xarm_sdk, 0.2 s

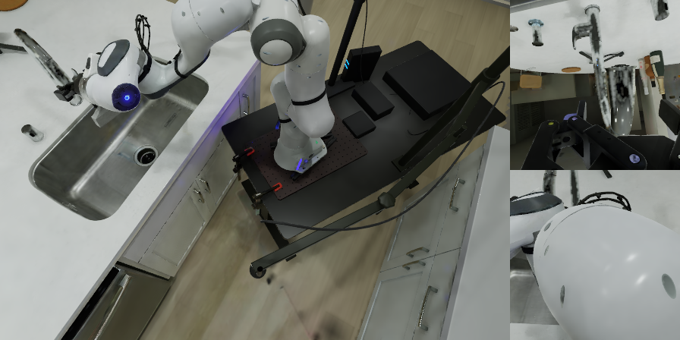R 601 -392 527, 40 -82 -40, 91 40 10, 88. Camera 414 448 1230, -21 -38 -90, -88 48 0
arm.set_servo_cartesian([600.6, -391.6, 527.2, 166.4, 65.6, 101.0])
arm.set_gripper_position(844)

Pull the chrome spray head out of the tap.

arm.set_servo_cartesian([630.0, -435.0, 514.3, 169.4, 67.8, 105.4])
arm.set_gripper_position(846)
